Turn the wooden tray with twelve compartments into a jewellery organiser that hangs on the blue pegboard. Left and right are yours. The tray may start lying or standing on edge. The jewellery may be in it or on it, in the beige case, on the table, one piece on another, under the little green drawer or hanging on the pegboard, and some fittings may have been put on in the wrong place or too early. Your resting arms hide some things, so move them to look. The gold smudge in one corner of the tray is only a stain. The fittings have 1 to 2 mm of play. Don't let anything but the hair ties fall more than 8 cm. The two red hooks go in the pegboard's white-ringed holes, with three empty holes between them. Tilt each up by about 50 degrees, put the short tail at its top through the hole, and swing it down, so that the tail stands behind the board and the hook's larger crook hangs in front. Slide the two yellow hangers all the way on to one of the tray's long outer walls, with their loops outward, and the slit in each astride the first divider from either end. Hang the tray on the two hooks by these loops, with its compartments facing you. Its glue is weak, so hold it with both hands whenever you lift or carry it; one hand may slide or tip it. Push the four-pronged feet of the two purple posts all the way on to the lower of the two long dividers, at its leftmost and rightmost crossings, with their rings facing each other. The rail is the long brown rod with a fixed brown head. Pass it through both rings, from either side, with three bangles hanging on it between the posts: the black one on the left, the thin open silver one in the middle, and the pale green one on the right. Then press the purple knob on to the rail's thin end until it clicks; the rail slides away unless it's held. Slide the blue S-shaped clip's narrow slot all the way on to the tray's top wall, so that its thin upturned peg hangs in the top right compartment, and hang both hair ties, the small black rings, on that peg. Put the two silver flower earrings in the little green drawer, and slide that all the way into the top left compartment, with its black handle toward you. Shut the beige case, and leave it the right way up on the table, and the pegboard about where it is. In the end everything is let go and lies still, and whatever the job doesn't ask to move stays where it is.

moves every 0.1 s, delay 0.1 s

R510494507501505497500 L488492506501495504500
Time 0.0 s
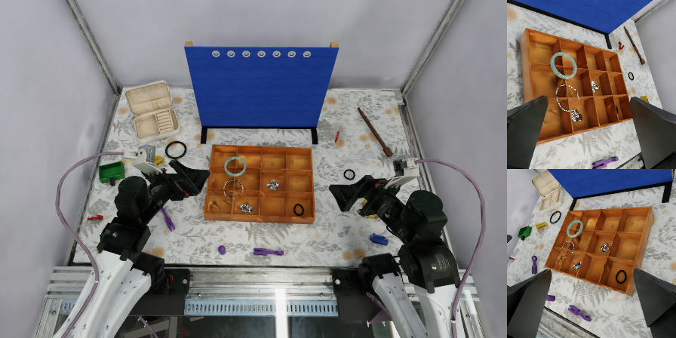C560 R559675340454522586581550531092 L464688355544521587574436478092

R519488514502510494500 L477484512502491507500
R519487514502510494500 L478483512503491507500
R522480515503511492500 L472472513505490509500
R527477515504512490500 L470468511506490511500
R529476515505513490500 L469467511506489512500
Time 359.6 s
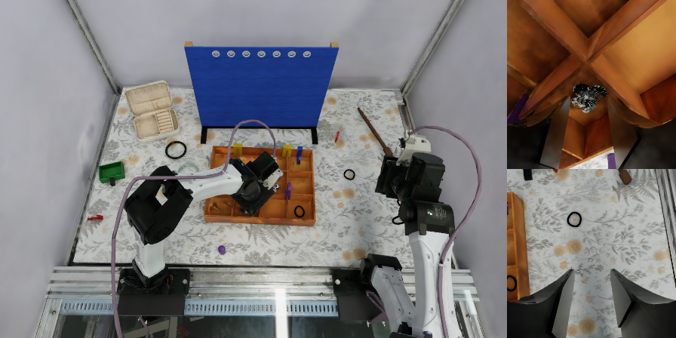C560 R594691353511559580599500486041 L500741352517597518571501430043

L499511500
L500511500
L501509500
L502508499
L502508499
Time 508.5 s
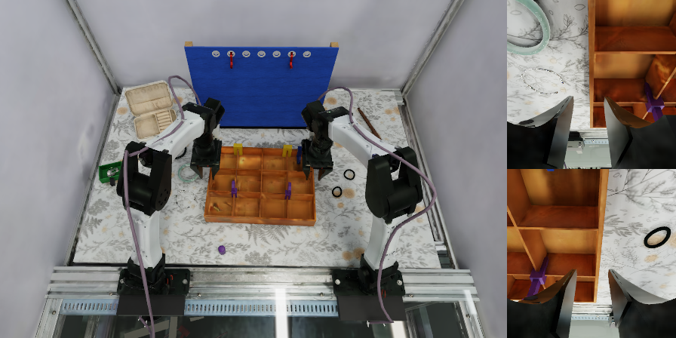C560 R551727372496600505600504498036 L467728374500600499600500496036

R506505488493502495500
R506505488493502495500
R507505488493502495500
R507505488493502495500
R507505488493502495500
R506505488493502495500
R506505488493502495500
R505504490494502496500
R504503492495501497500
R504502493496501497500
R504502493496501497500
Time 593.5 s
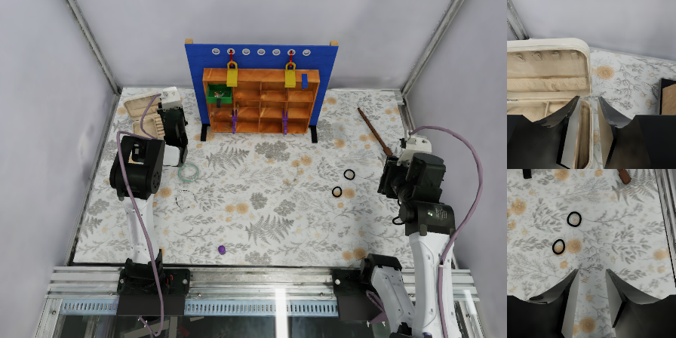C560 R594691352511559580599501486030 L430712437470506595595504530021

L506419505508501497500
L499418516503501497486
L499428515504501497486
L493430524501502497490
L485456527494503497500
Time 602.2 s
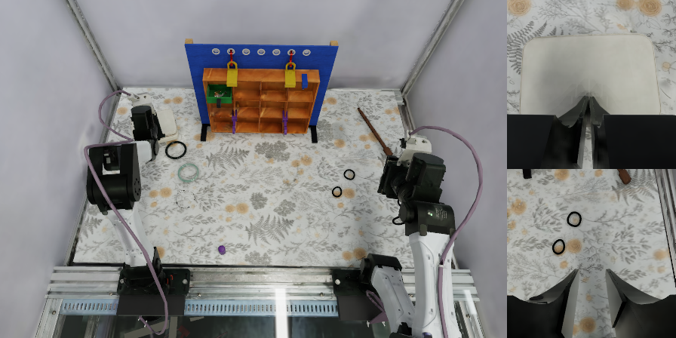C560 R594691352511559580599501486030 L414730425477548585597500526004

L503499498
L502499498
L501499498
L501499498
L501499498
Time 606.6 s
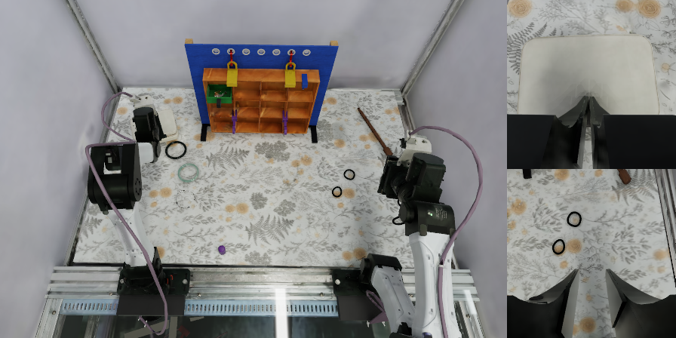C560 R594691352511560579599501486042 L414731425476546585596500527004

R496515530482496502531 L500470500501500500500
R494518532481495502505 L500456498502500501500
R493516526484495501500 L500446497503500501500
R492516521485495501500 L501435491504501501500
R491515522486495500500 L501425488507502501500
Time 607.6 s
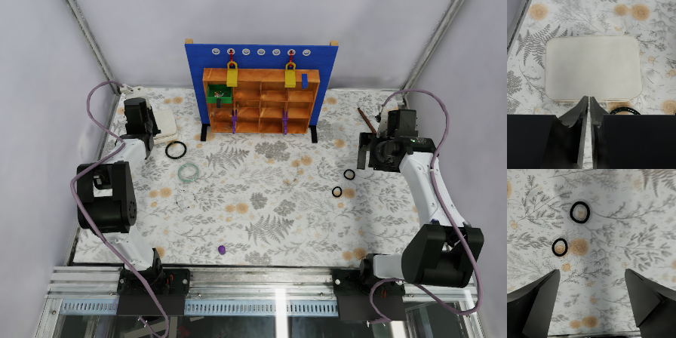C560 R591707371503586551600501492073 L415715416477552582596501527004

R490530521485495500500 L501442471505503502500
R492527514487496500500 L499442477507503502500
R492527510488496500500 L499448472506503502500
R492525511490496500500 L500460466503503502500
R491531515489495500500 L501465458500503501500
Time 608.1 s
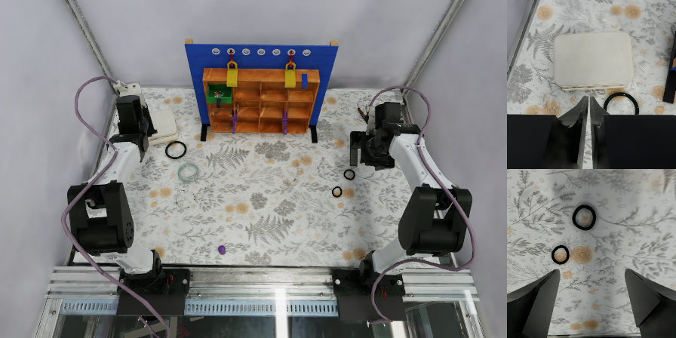C560 R589719379501593537600501495073 L417703407479552583597501524004

R492527510490496500500 L501467467502503502500
R493524507493496499500 L501465466503503502500
R494518507496497499500 L501470463502503502500
R494519510498497499500 L502474455500503501500
R495516508498497499500 L501474464502503501500
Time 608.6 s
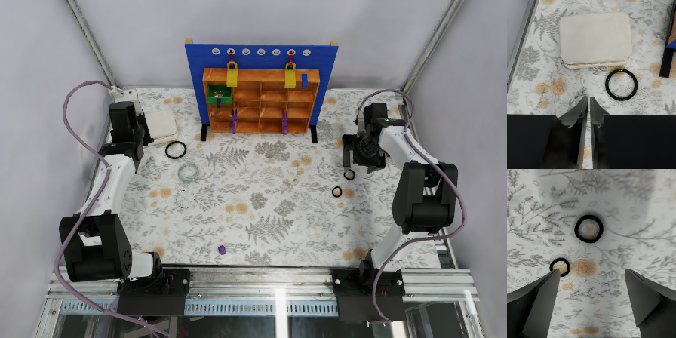C560 R587730381500597526600501498073 L419697393481555581597501522004

R497509505 L501475463503503501500
R498501503 L501480461502503501500
R498498502 L502484453500503501500
R498498501 L501482463501503501500
R498498500 L502483463502503501500
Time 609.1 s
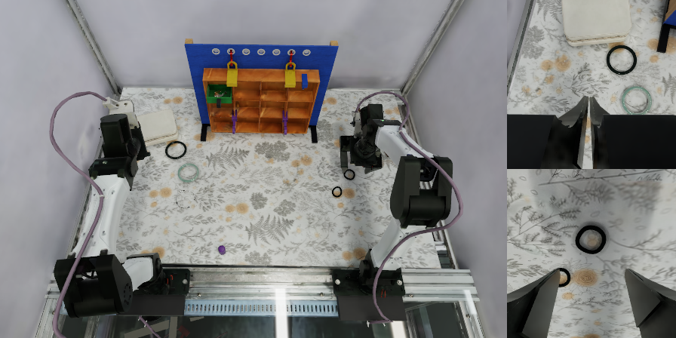C560 R587733382499597525600501498073 L420692378482556581598501520004

R498498500 L503489461501503501500
R498498500 L504493455500503501500
R498498500 L503491462501503501500
R499498500 L503491468502503501500
L502495473
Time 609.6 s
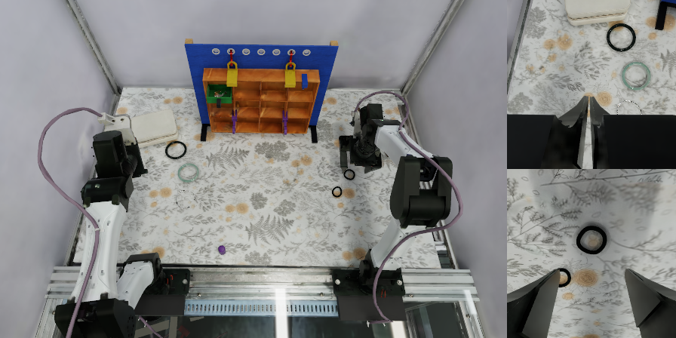C560 R586732383499597526600501499073 L422690365484557581598501519004

R500500498 L502498475500502501500
R501501497 L502496477
R501501497 L501493482502502501500
R501501497 L501493485503502501500
R500501497 L501493487503502501500
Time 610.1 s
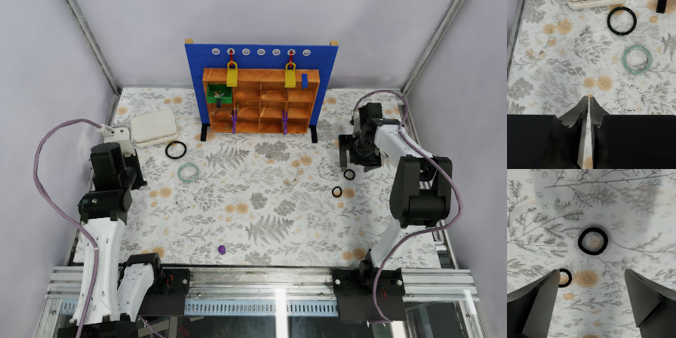C560 R586732383499597526600501500073 L423692358485560579598501518004

R501501497 L501493488503502501500
R501501497 L501493489503502502500
R500501497 L501493489504502502500
R500501497 L500493492504502502500
R501501497 L499492495504501501500
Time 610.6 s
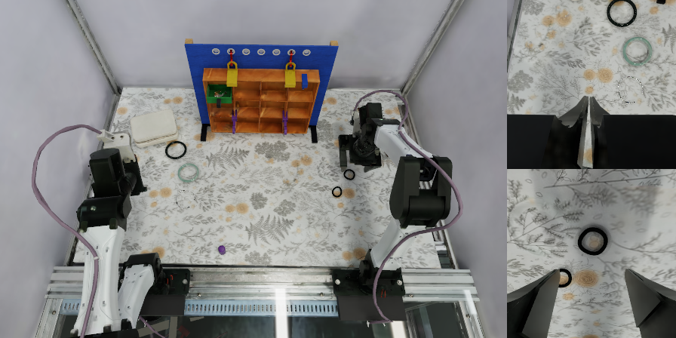C560 R586732383499597526600501500073 L423693354486560578598501517004

R501501497 L499491498504501501500
R501501497 L499490499505502501500
R500501497 L499490500505502501500
R500501497 L499489500505502502500
R500501497 L499489500505502502500
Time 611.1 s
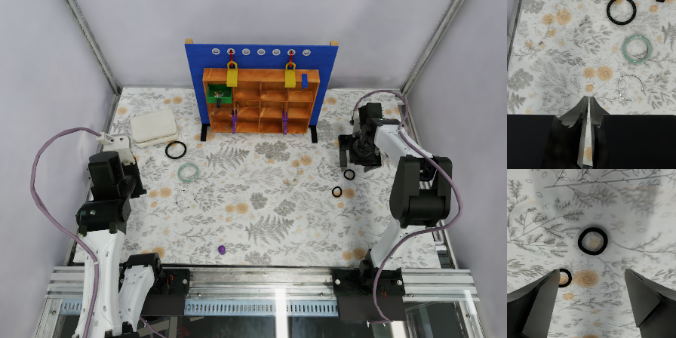C560 R586732383500597526600500500073 L423693353486560579599501517004

R500501497 L500489500505502502500
R500501497 L499489500505501502500
R500501497 L500489500505501501500
R500501498 L498489500505501501500
L498489500505501501500
L499489500505501501500
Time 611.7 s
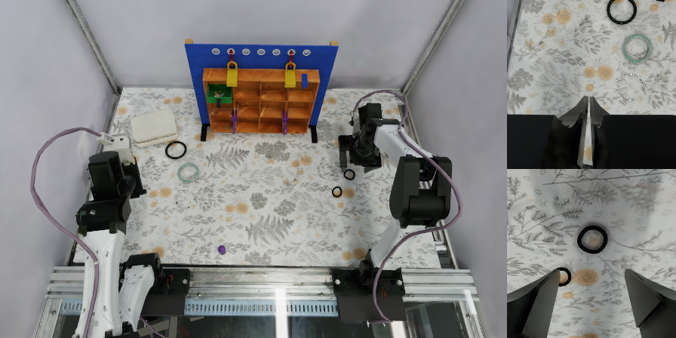C560 R586732383500597525600500500073 L423693353486560579599501517004

L499489500505501502500
L499489500505501502500
L499489501505501502500
L498489500505500502500
L498489500505500502500
L498489500505500502500
L497489500505500502500
L497489500505500502500
L498489501505500502500
L498490501505500502500
L497490501505500502500
L498490501505500502500
L498490501505500502500
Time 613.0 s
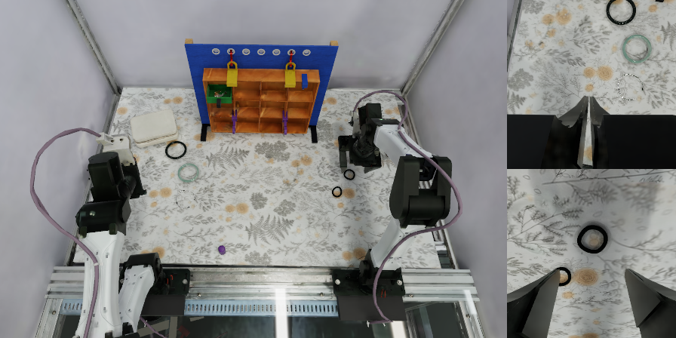C560 R586733383500597525600500500073 L423692352486560579599501517004

L497490501505500501500
R500508503 L498491501504500501500
R501515505 L498491501504500502500
R500516505 L499491502504501502500
R500516507 L497491501504500501500
R500515507 L498491501504500501500
R501515506 L498491501504500502500
R500516504 L499491501504501502500
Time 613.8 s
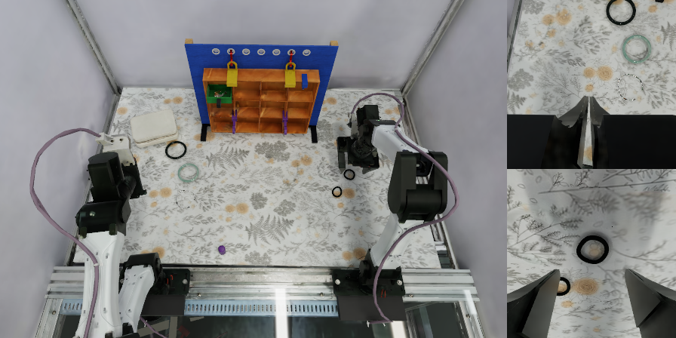C560 R586737385500597524600500500073 L423692352486560579599501517004

R501514501 L497491501504500501500
R500513501 L497491501504500501500
R500513501 L498491501504501501500
R500515502 L499491501504501502500
R501513501 L499491502504501502500
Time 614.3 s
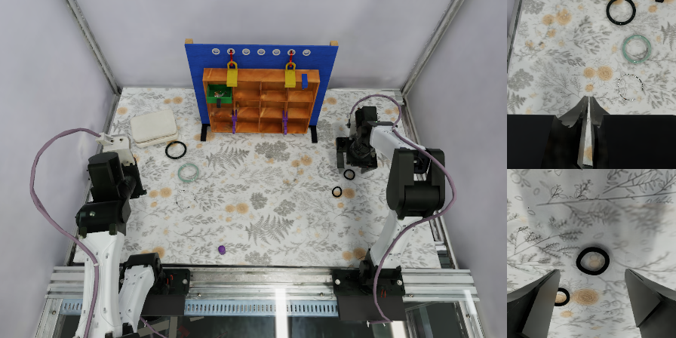C560 R586740386500597524600500500073 L423692352486560579599501517004

R500510500 L499491501504501501500
R500506499 L498491501504500501500
R500505498 L498491501504500501500
R500505497 L499491502504501501500
R500505497 L498491501504501501500
R500505497 L498491501504501501500
R500505497 L499491502504501501500
R500505497 L499491502504501501500
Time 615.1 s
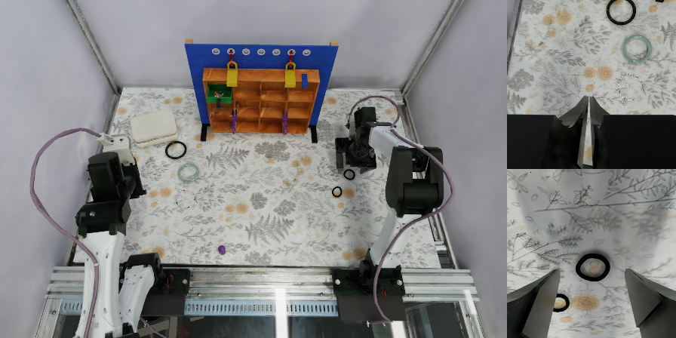C560 R586742387500597525600500500073 L423692352486560579599501517004

R500504497 L499491502504501501500
R500502499 L499491502504501501500
L499491502504501501500
L499491502504501501500
L499491502504501501500
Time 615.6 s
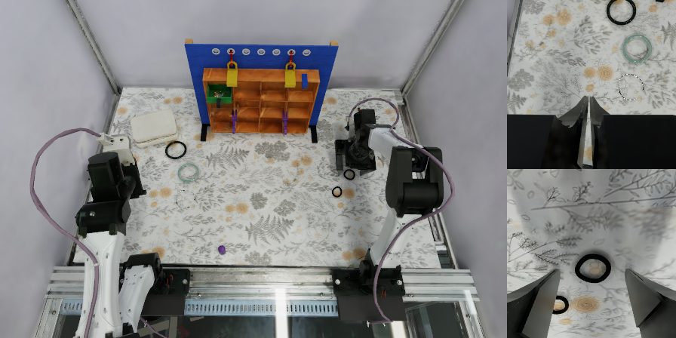C560 R586743386500597524600500500073 L423692352486560579599501516004

L500491502504501501500
L500492502504501501500
L501493502504501500500
L501493503503501500500
L500494503
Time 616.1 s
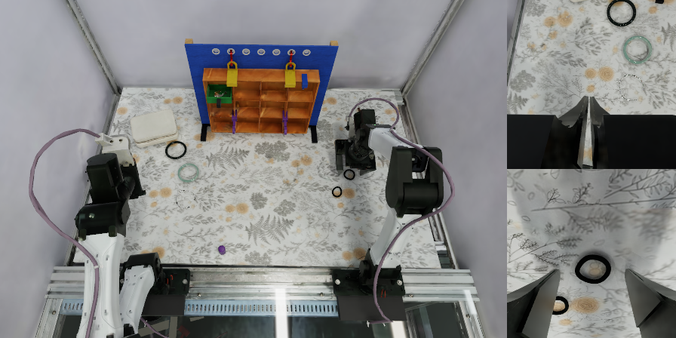C560 R586743386500597525600500500073 L423692352486558580599502516004

L500494503
L500494503
L500494503
L500494503
L500494503
L500494503
L500494503
R500502500 L500495503
R500505500 L500494503
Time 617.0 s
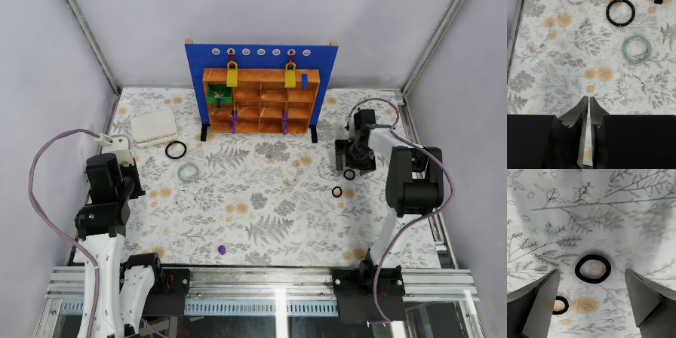C560 R586743386500597525600500500073 L423692352487558580599501515004

R500507500 L500495503
R500508501 L500495503
R500506502 L500495503
R500505502 L500495502
R500505501 L500495502
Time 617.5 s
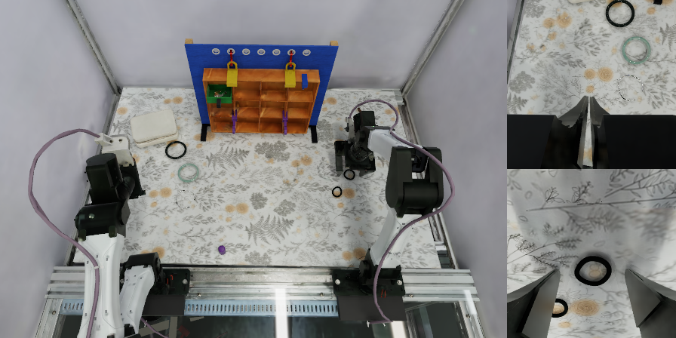C560 R586744386500597525600500500073 L423691352487558580599501515004

R500505501 L500495502
R500504501 L500495502
R500504501 L500495502
R500504501 L500495502
R500505500 L500495502
R500505499 L500496502
R500505498 L500497501
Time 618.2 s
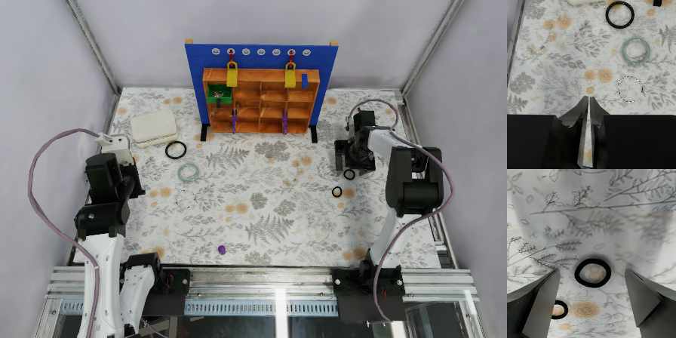C560 R586744387500597526600500500073 L423690353487557581599501515004

R500505498
R500505498
R500505498
R500505498
R500504498
R500504498
R500504498
R500504498
R500504498499500501460
R500504498499500501460
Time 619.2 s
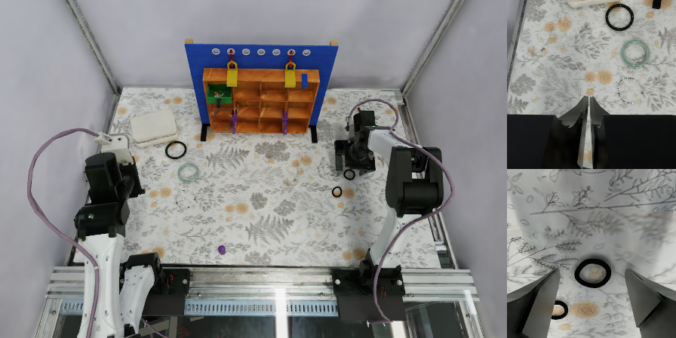C560 R586744387500596526600500500062 L423690353487557581599501515004

R500504498498500501461
R500504497498500501486
R500504497498500501487
R500504497498500501487
R500504497
R500504497
R500504497
R500504497
R500504497
R500504497
R500504497
R500504497
R500494497
R500485497
R496467502501498499490
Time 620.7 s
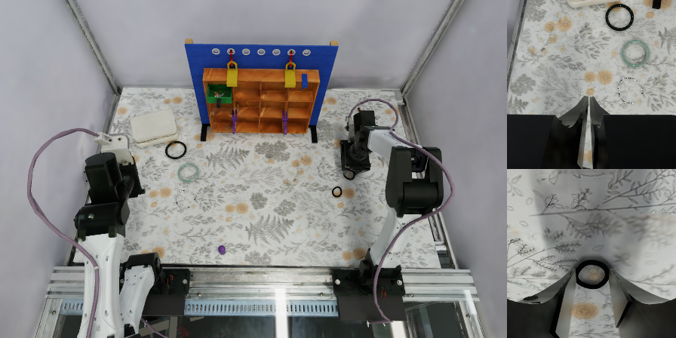C560 R587744387501596526600499501037 L423690353487557581599501515004

R493449509505495496490
R486441520513491493490
R480439526520488491490
R478443525524487489490
R478448528526487489490
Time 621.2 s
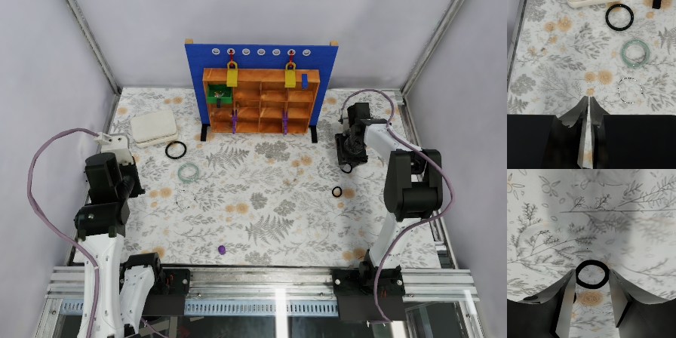C560 R580733390502594534599493511037 L423690353487557581599501515004

R479453529528488489490
R478457528528489489490
R476456527530489489490
R473452527532490490490
R471447525534490492490
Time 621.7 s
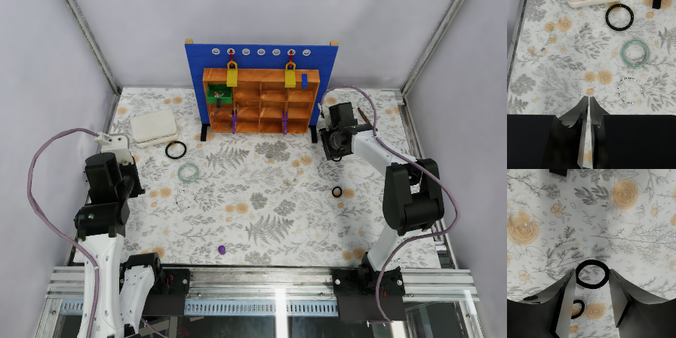C560 R569727396505582556594477525037 L423690353487557581599501515004

R470443525535491493490
R470440521536493495490
R469438519537494496490
R468437512538495498490
R468434508538495499490
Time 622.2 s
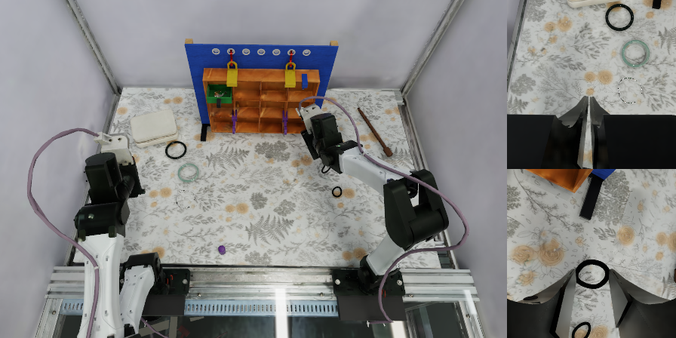C560 R556718399501561579587461530037 L423690353487557581599501515004

R469430502539496502490
R470426498539497504490
R473424493540499507490
R475423489539500510490
R480423485539501513490
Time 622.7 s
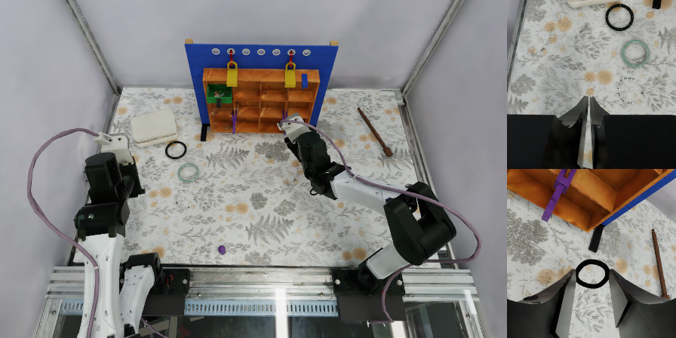C560 R543707395492532595583450524037 L423690353487557581599501515004

R484422483538502516490
R490421485536503520490
R494421487535503522490
R501425506532503524490
R505432522530502523490
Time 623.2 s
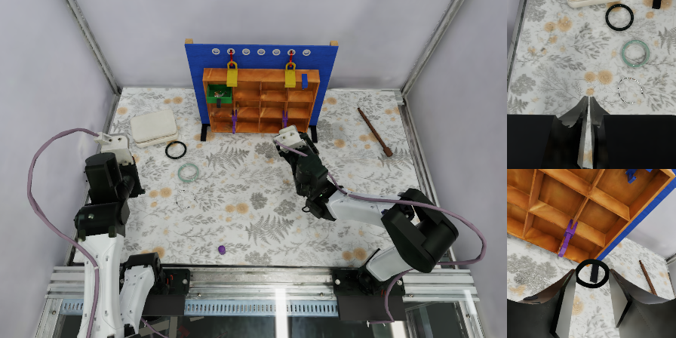C560 R535691390488497599589456510037 L423690353487557581599501515004

R506446525523502519490
R507458533517501514490
R505460533514499511490
R504462534513498510490
R503469531511497508490
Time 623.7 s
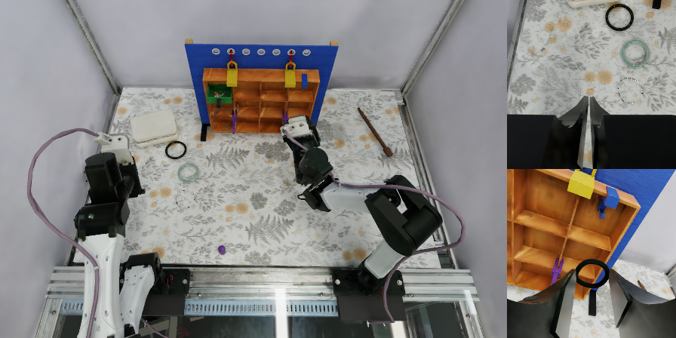C560 R539685402494482598594466499037 L423690353487557581599501515004

R499474520509496507490
R497473516508496507490
R497471515508496507490
R498471516508497507490
R500474515507498506490
